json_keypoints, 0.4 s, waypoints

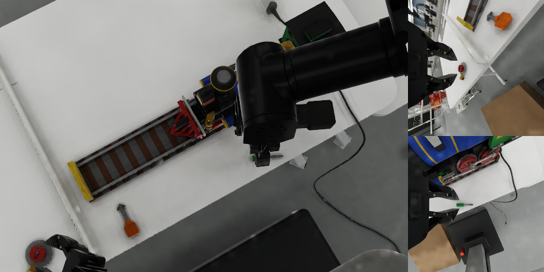R 320 -164 62, -11 -2 -99, -90 42 10, 29. L 357 319 60, 52 47 -71, -68 73 -2, 45. Camera 216 34 1101, 18 -11 -98, -52 -86 0
{"right": {"points": [333.7, -162.2, 180.9, 342.0, -174.6, 59.3, 298.1, -153.9, 64.0]}, "left": {"points": [293.8, 262.8, 145.3, 334.5, 342.6, 59.0, 378.6, 294.9, 60.2]}}

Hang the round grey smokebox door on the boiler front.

{"right": {"points": [333.9, -162.1, 181.0, 343.0, -174.9, 59.4, 297.7, -153.5, 64.1]}, "left": {"points": [318.4, 285.8, 109.2, 357.1, 369.1, 25.3, 401.3, 320.8, 23.2]}}
